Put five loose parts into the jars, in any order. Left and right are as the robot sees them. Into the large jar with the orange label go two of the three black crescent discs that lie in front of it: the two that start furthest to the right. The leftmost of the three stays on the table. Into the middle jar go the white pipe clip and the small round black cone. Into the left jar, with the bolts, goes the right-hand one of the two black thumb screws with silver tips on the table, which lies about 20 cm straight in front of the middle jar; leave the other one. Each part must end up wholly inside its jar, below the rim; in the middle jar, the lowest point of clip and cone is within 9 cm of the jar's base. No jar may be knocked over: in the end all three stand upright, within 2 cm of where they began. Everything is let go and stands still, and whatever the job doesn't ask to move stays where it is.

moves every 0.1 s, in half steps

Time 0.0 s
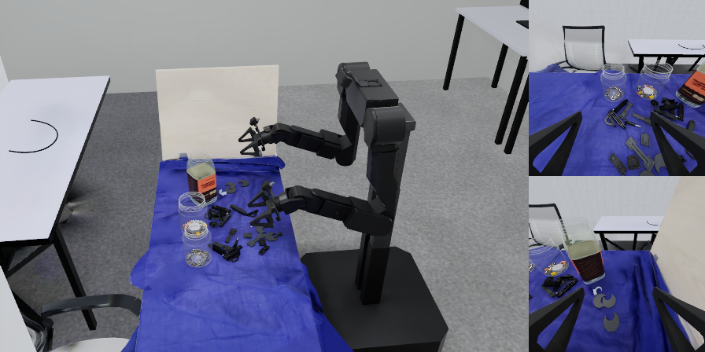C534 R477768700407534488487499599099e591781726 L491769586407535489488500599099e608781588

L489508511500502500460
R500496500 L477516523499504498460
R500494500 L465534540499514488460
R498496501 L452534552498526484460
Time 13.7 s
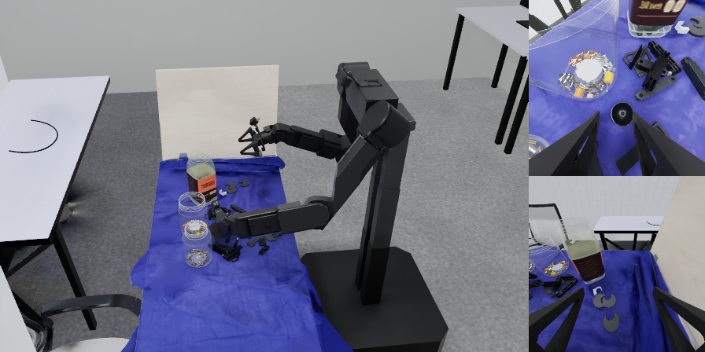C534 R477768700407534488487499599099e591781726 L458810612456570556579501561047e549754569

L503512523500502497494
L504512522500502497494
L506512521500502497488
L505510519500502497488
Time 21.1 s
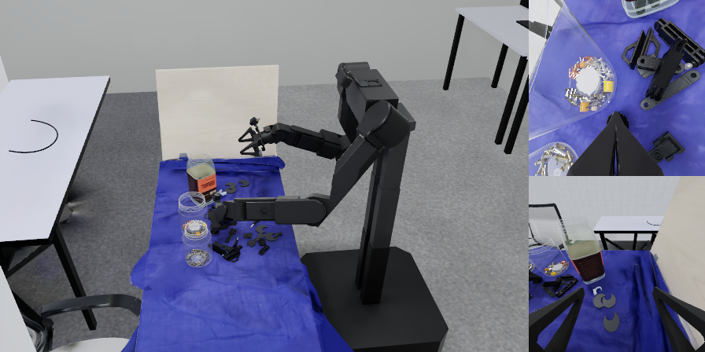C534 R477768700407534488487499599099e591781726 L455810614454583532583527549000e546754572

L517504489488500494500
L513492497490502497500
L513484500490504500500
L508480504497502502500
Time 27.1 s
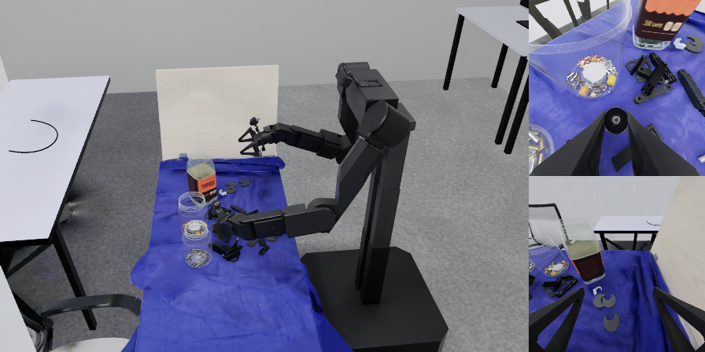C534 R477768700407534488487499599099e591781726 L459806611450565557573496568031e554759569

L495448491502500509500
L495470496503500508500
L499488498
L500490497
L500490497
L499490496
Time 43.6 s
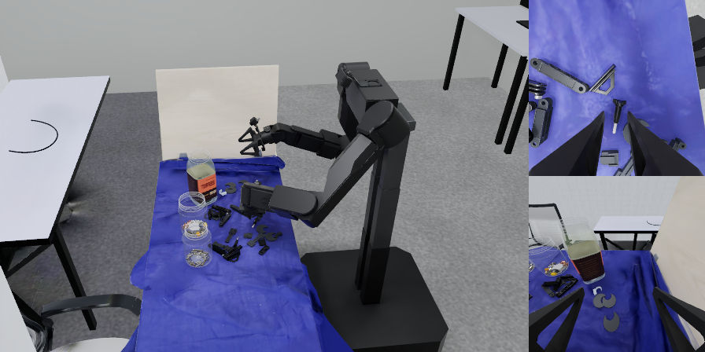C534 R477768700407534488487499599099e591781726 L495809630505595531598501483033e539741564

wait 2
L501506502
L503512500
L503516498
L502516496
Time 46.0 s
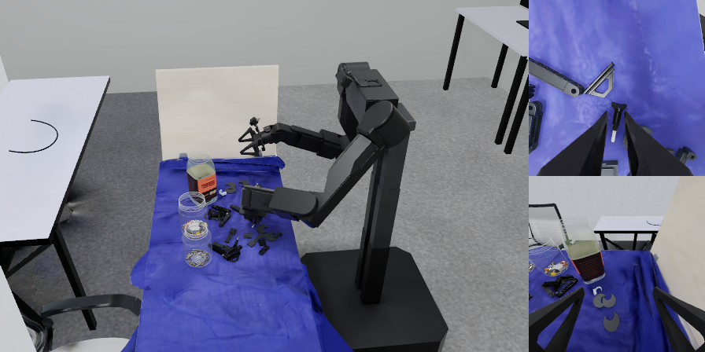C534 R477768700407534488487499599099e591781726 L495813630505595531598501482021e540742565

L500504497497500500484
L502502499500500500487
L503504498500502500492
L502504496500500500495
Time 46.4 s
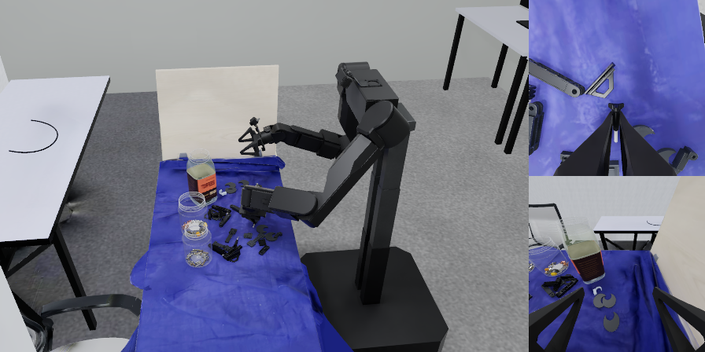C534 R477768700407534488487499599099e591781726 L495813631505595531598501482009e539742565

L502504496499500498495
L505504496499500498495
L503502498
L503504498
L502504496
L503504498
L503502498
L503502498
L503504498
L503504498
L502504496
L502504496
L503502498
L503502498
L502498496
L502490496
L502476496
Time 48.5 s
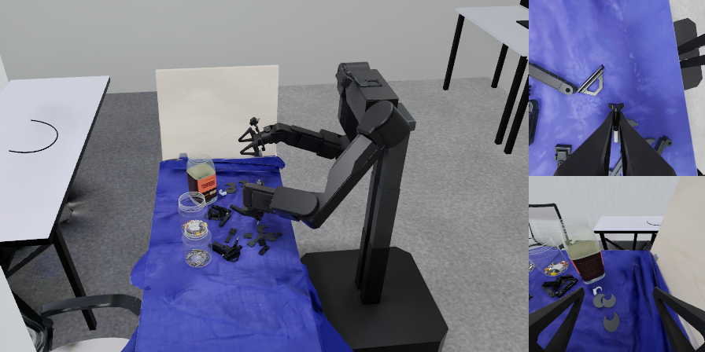C534 R477768700407534488487499599099e591781726 L499808630510595529598496482009e540741563

L476458498503502510491
L483470501503502508491
L484476499503502508491
L484476499503500508491
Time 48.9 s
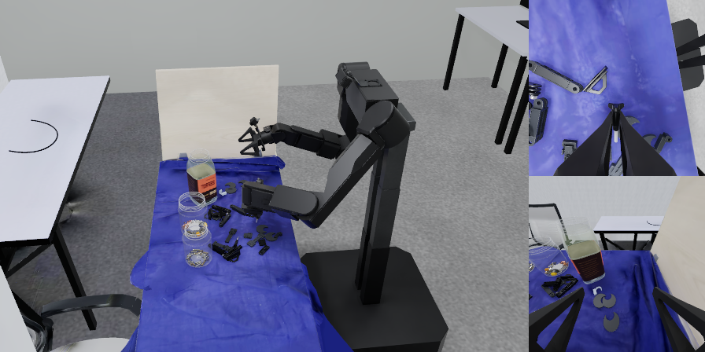C534 R477768700407534488487499599099e591781726 L498807630509595530598497482009e540740562

L486476498500500507491
L487478500
L488484501
L494490502
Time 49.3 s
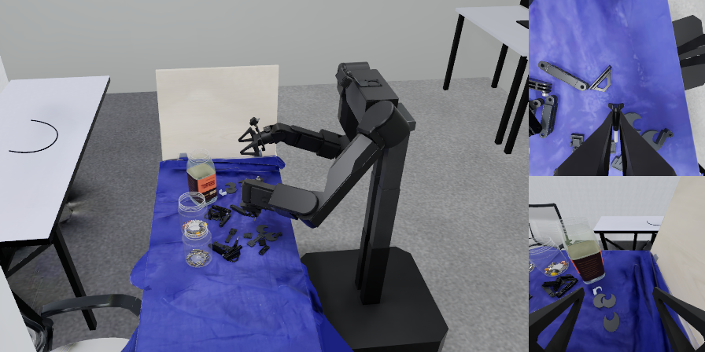C534 R477768700407534488487499599099e591781726 L497804630506595530598500481009e540739562

L500498500
hold
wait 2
L496484495502498499491
L491468489504498499491
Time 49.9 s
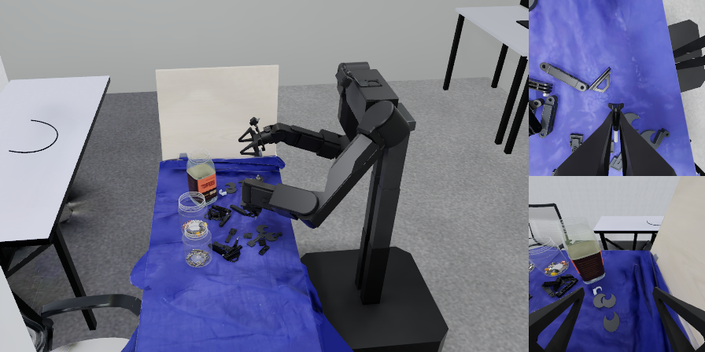C534 R477768700407534488487499599099e591781726 L497803630507595531598499482009e540738561

L466446468508490501491
L446432453513482497491
L430436435516474498491
L424448425518468497491
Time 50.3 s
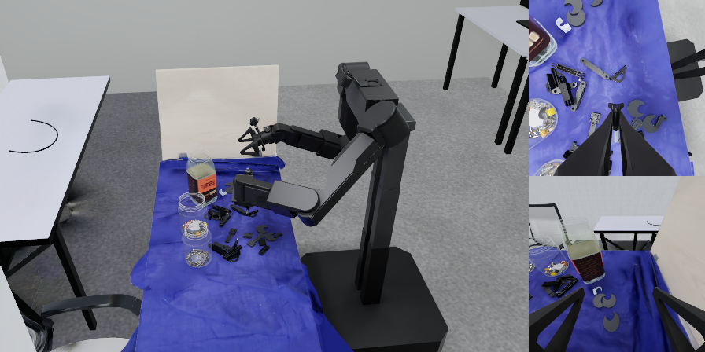C534 R477768700407534488487499599099e591781726 L487789623503590544600499493009e539731555

L434462424518466494491
L439466431519466495491
L442466441522468499491
L446466443522468499491
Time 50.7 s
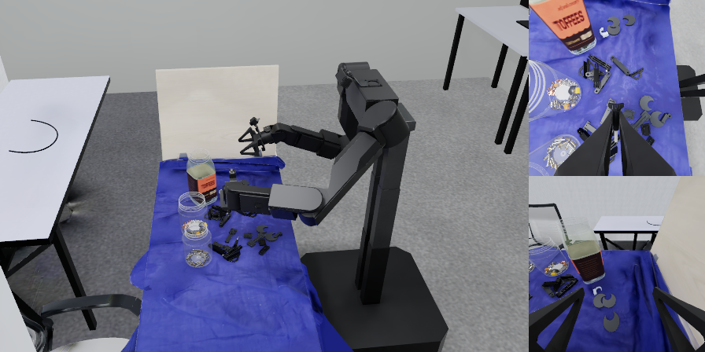C534 R477768700407534488487499599099e591781726 L476780612494581558599497514009e541727550

L450466445522468499491
L449470443520468503491
L449470443521468504491
L450472445521468504491
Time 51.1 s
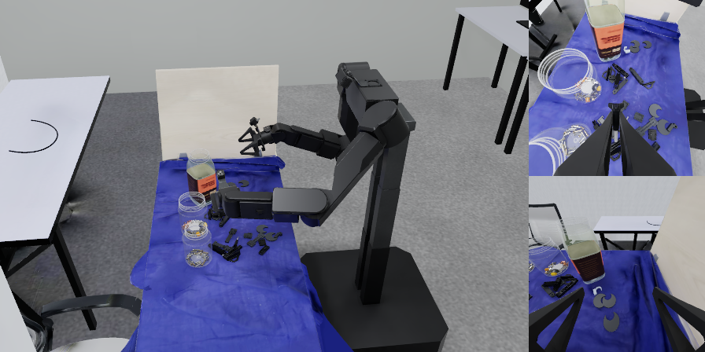C534 R477768700407534488487499599099e591781726 L466772604479571568595497533009e544726547

L452476444521468504491
L452478444521468504491
L471494459513480500491
L470498458511482501491
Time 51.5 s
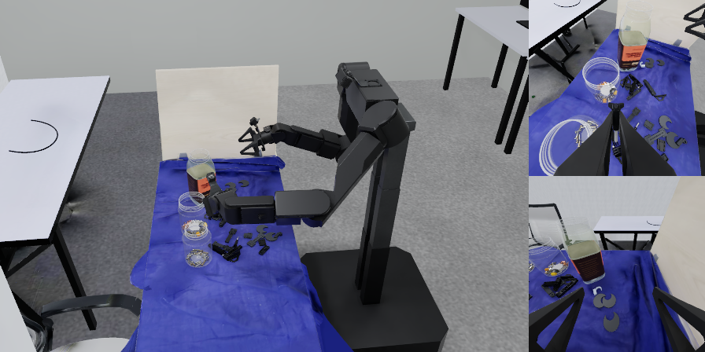C534 R477768700407534488487499599099e591781726 L458765596465560572588496547009e545726545

L456496453514478505491
L462500454510480503491
L463506462510482503491
L466512468508484504491
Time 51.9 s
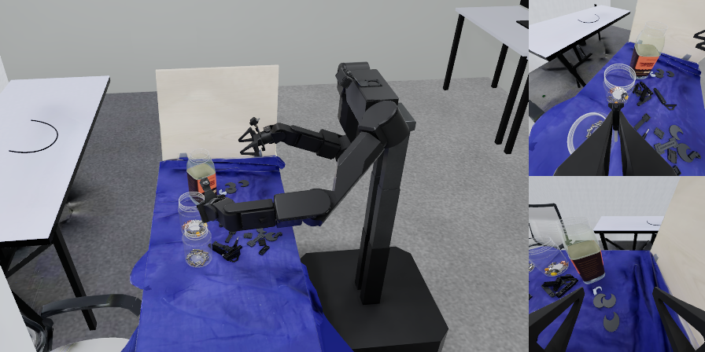C534 R477768700407534488487499599099e591781726 L451763588453552571582496557009e545725545

L468516472506486501491
L472516484506490501491
L475512491506492501491
L486514498
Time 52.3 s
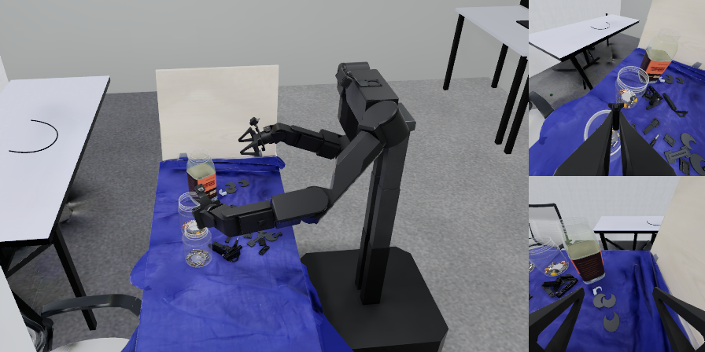C534 R477768700407534488487499599099e591781726 L447764583446547570578495563009e543724546

L490518500
L488516501502498499491
L484516499503496500491
L487522500502496499491
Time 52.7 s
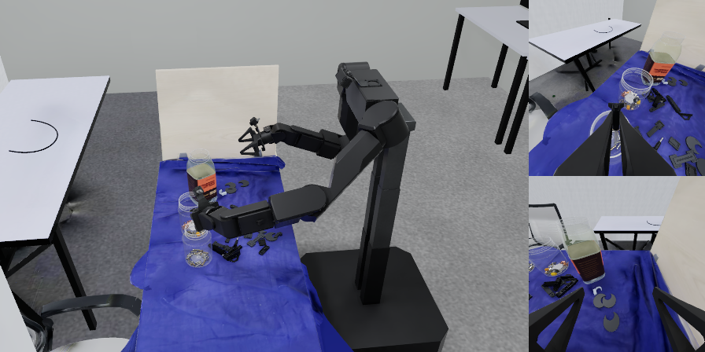C534 R477768700407534488487499599099e591781726 L445764581444544570576496565009e542723547

L489526499
L492522503500498497491
L493516508
L499516508
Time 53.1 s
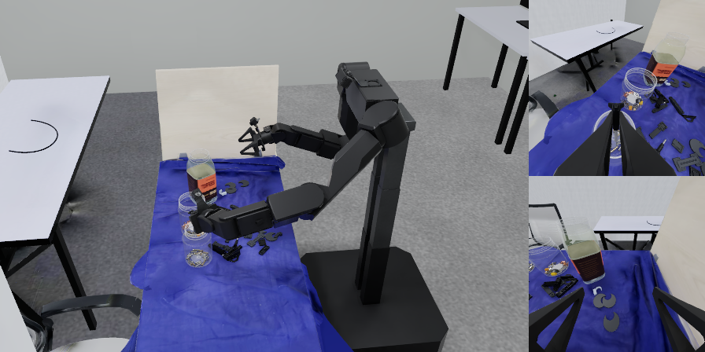C534 R477768700407534488487499599099e591781726 L443765580442543569575495566009e540722548

L500516510
L500518510
L500516510
L500516507
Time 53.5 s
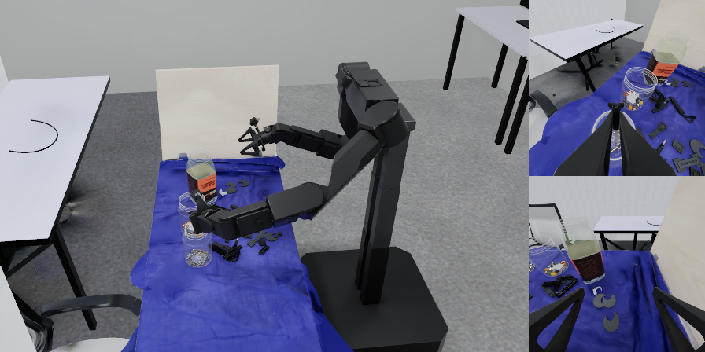C534 R477768700407534488487499599099e591781726 L443766581443544569575495566009e540722549

L501508504
L500506500
hold
hold
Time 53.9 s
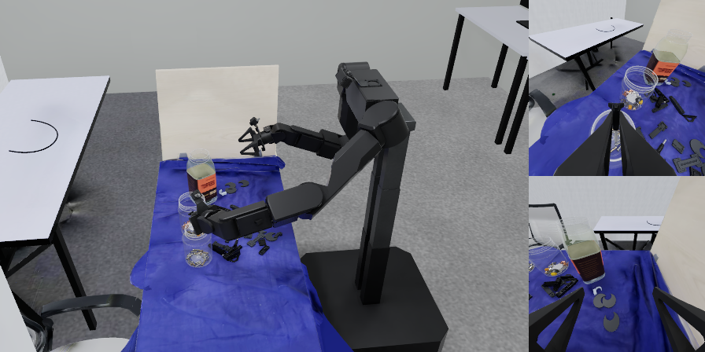C534 R477768700407534488487499599099e591781726 L443767581443545569575494566009e540722549

hold
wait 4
L500506497495500496491
L502514493491500495491
L501516494490500493491
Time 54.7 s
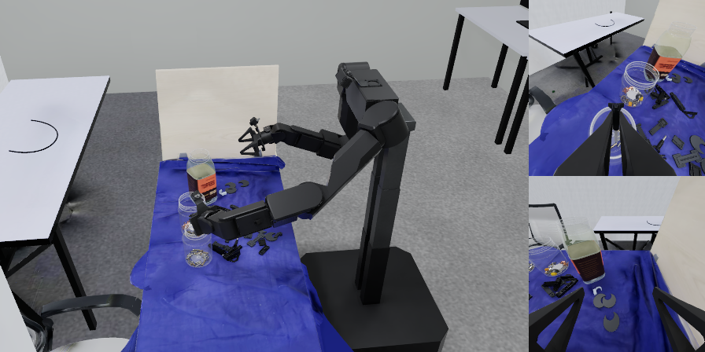C534 R477768700407534488487499599099e591781726 L444770580445549567575495565009e539722550

L501518494490498493491
L499514498488498494491
L501514502488500494491
L502510509490504497491
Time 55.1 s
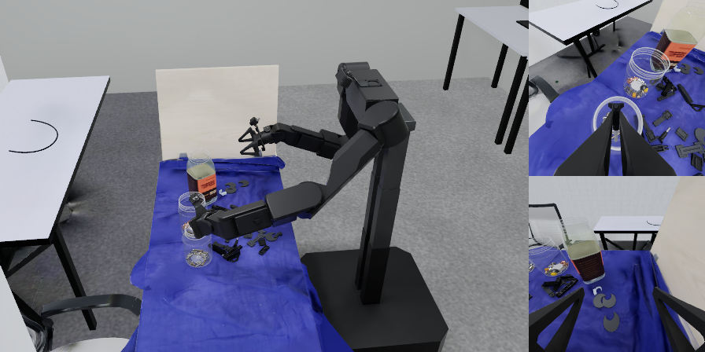C534 R477768700407534488487499599099e591781726 L444774578447559561574497568009e539722550

L501510512490504497491
L499504511493502498519
L497490512500502503519
L499488511502504503516
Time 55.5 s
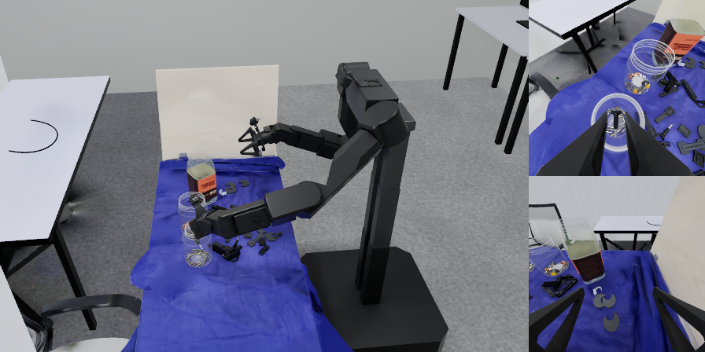C534 R477768700407534488487499599099e591781726 L444776578448562559574498567026e538722551

L500490510
L498494507
L498494504
L500496503
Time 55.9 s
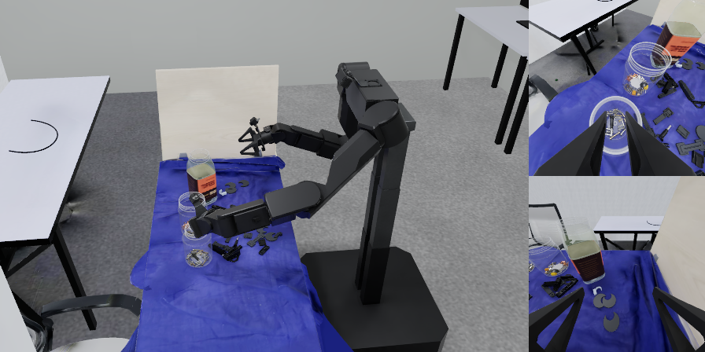C534 R477768700407534488487499599099e591781726 L444776579448561560575498567027e538722551

R503516498500500500474 L500490503505500504500
R506532495500500497474 L500486503509500505500
R511556491502494483486 L511478501508500504500
R516574488504488472500 L523474500
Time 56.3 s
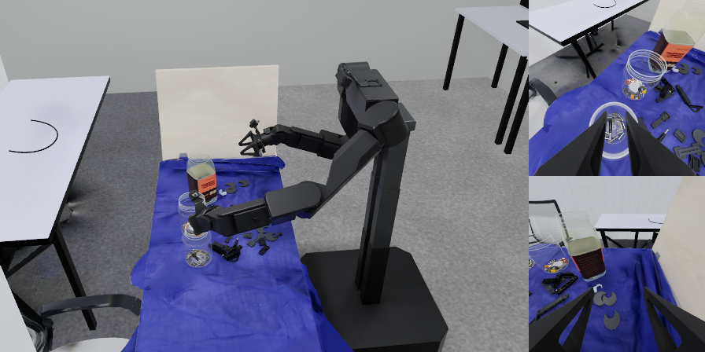C534 R478773698408538486485500599071e592781727 L444771581447558562575497566027e541723549

R513566490505486471500 L547468502502492506500
R510556500508486471500 L570478499502482506500
R506540501506490478500 L579484510502490506500
R502534499505490481500 L574466524503490510540
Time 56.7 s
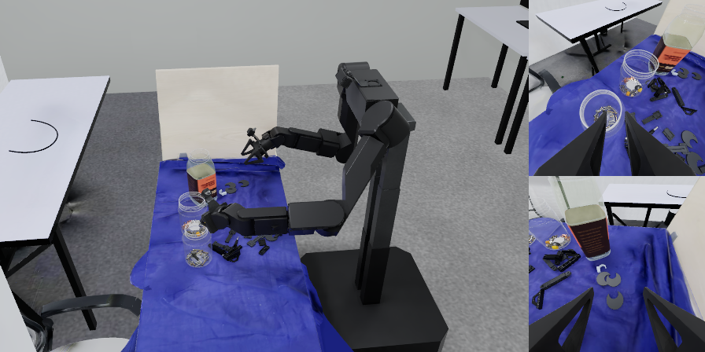C534 R481783697419555480476500597071e591780731 L454770580439557554565497576034e557733540

R498532494506486478500 L568454523503482513540
R494526499507488482500 L563450520503486513540
R494524499509490483500 L572468518500488507539e578530480
R502534496510488477500 L573468519502484506527e577532486
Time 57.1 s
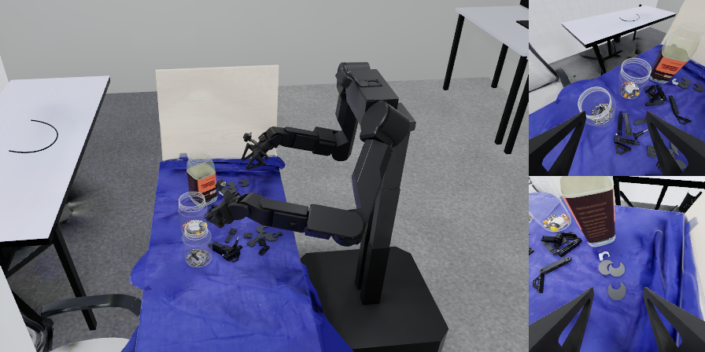C534 R482790696431568476468500595071e586779734 L464762583428553545552499585093e571739536

R498528494507488482500 L569466520502488509512
R497536500510488480500 L560470512499494506500
R500548497510486474500 L546472505498496504500
R496534498508492484500 L533482500
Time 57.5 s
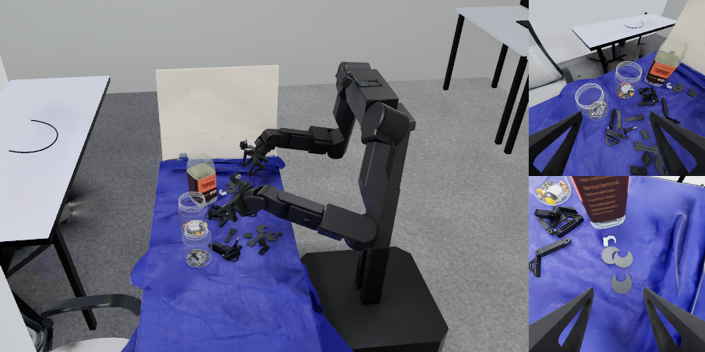C534 R483797695444579475459500591071e581778737 L473757586424550541547499588099e580742535

R491530502504496492500 L520494500
R493530498502496493500 L511500494
R491534502504498492500 L508500491
R491520502 L508500491
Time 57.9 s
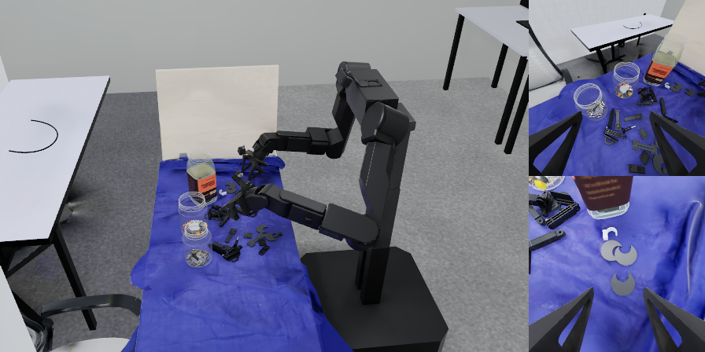C534 R483803694448582475458501591071e580777737 L474757587424550542548499588099e581742534

R490514500 L508502491
R492514499 L508502491
R492516499 L505502494
R492516499 L502500496
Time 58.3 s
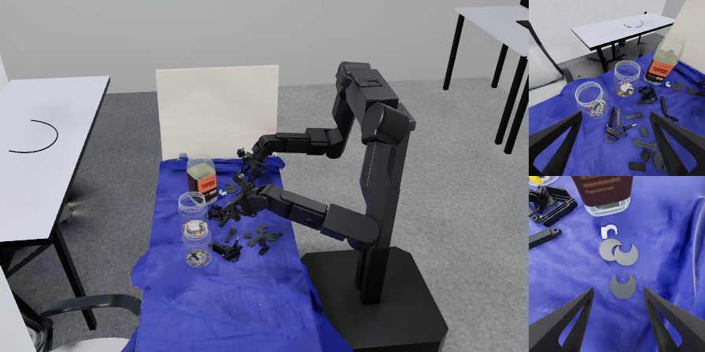C534 R483805694448582475458501591071e579777737 L475757586424550541547500588099e582742534

R490516497
R490514497
R492508499
R493504498
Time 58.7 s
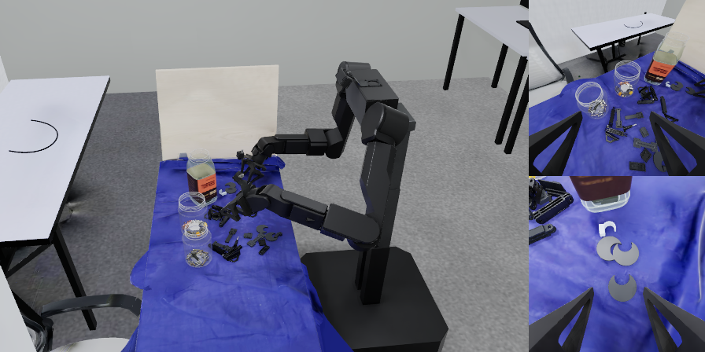C534 R482808694449582475458501591071e579777737 L475757585424550541547500588099e582742534

R493500498
R493498498
R493498498
R493498498
R496500498
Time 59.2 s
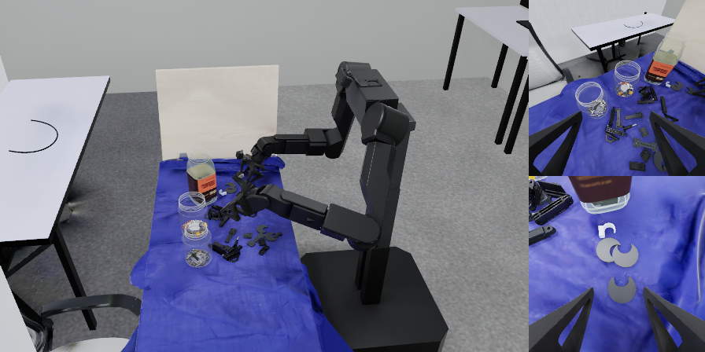C534 R481807694448582475458501591071e578777736 L475757585424550541547500588099e582742534

hold
hold
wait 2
R497508502
R493518508
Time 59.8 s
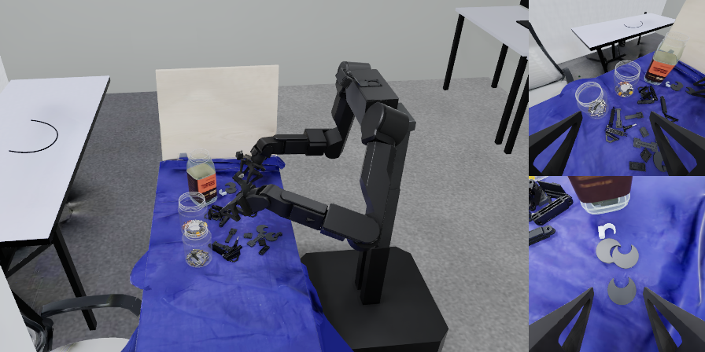C534 R481808694448582475457501590071e578777736 L475757585424550541547500588099e582742534

R495526509
R497526510
R498520507
R498516504
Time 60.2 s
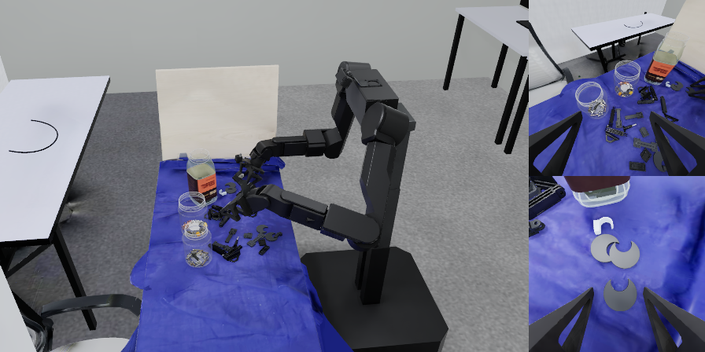C534 R480812695448582475457501590071e577777736 L475757585424550541547500588099e582742534

R498512504
R498512504
R499510506502500499494
R502510506503500498494
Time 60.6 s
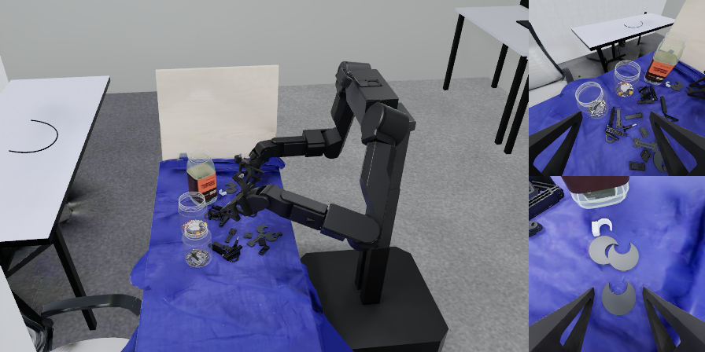C534 R479813695447581475457500590067e577777736 L475757585424550541547500588099e582742534

R506510505502500496488
R505510504500500497488
R507510502500498497488
R507510502500498497488
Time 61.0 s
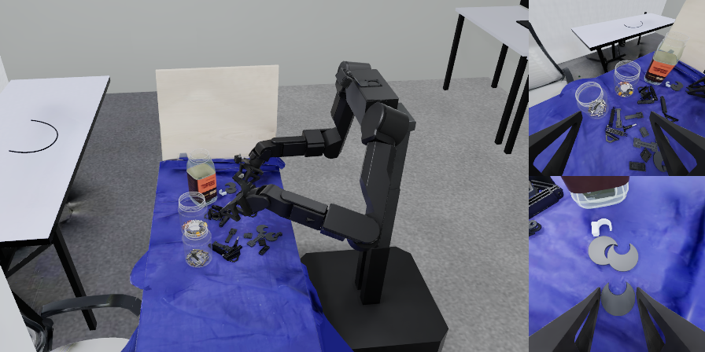C534 R479813695447581475457500590049e577777736 L475757585424550541547500588099e582742534

R507510502500500497488
R507510502500500497488
R504506502500500497488
R504506502500500497494
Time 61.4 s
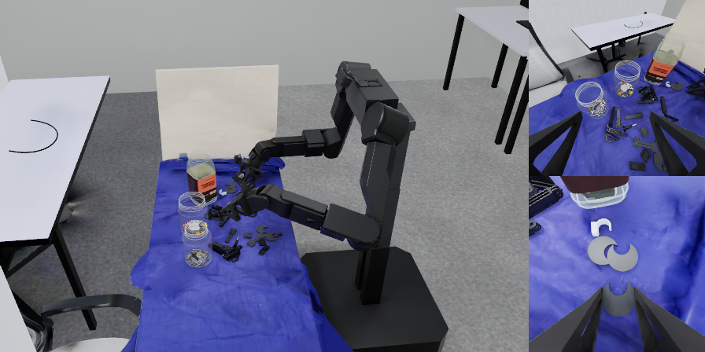C534 R479813695447581475457500590043e577777736 L475757585424550541547500588099e582742534

R503506500499500498494
R506492501500500500494
R507480500502500499504
R507458500
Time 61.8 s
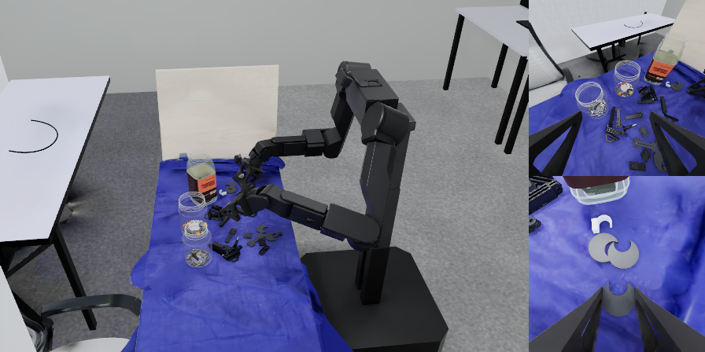C534 R480813695451584476457500590043e576777737 L475757585424550541547500588099e582742534

R504438499
R498424501497500510500
R496420505499500511500
R493440508499502511500
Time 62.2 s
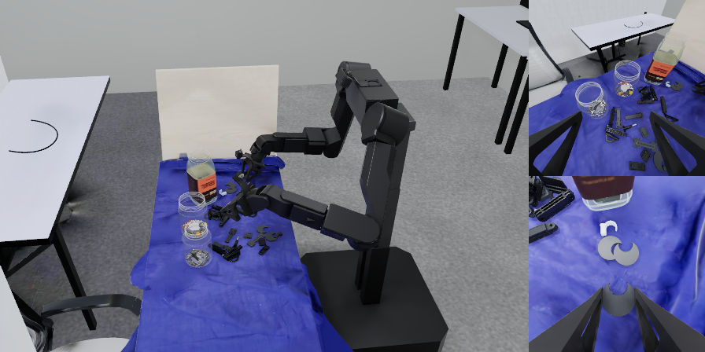C534 R482805694452584476456501590043e576777737 L475757585424550541547500588099e582742534

R491458505499502511500
R494472505498502507500
R494472502498502507500
R492472503499502508500
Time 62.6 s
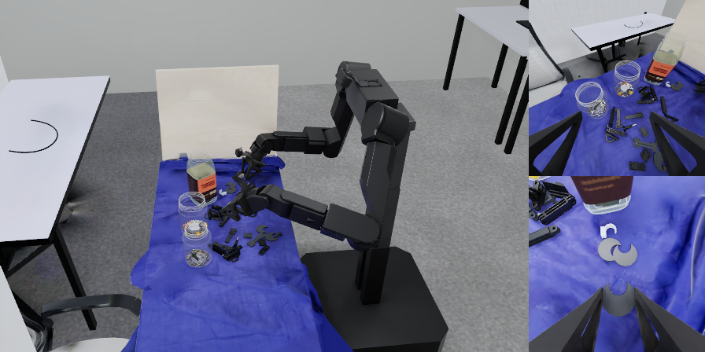C534 R482804695451584475456501590043e577777737 L475757585424550541547500588099e582742534

R492472503499500508500
R496480501499500506500
R496490505
R500494503
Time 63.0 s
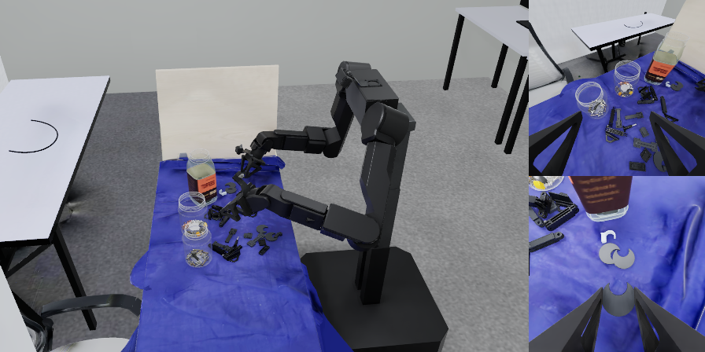C534 R481801695449582475456500590043e577777737 L475757585424550541547500588099e582742534

hold
hold
hold
hold
R499480498
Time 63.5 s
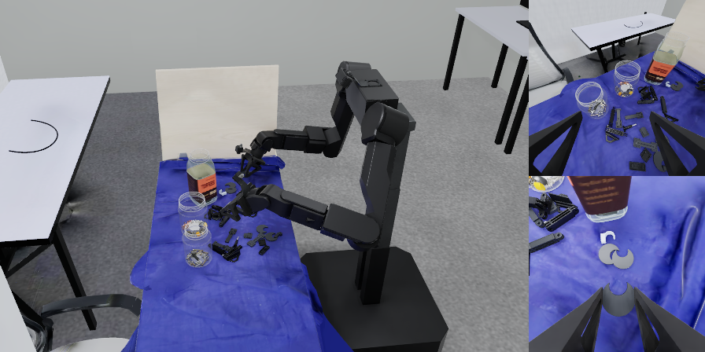C534 R481801695449583476456500590043e576776737 L475757585424550541547500588099e582742534

R498460497498500501500
R474422482495500509500
R456398469495500514500
R432376454492500519500
